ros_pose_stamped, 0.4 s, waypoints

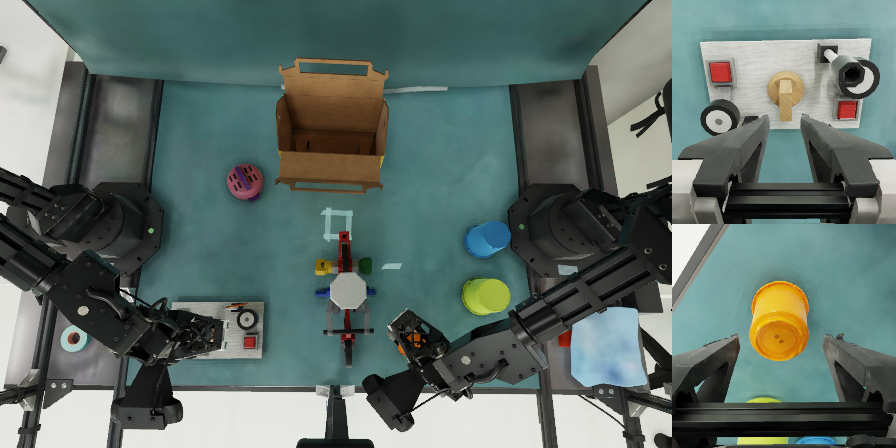R -230 -155 84, 1 -1 -100, 76 65 0, 65. L -207 241 130, -11 -1 -99, 1 100 -1, 23. Camera -152 -1 784, 21 0 -98, 0 -100 0
right_pose: {position: {x: -0.2296, y: -0.1548, z: 0.0841}, orientation: {x: 0.417, y: 0.909, z: -0.004, w: 0.006}}
right_gripper: {position: 0.0650}
left_pose: {position: {x: -0.2073, y: 0.2414, z: 0.1299}, orientation: {x: -0.003, y: -0.998, z: 0.006, w: 0.057}}
left_gripper: {position: 0.0234}

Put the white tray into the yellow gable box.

right_pose: {position: {x: -0.2296, y: -0.1549, z: 0.0840}, orientation: {x: 0.417, y: 0.909, z: -0.004, w: 0.006}}
right_gripper: {position: 0.0664}
left_pose: {position: {x: -0.2079, y: 0.2417, z: 0.0708}, orientation: {x: 0.005, y: -0.998, z: 0.006, w: 0.057}}
left_gripper: {position: 0.0226}
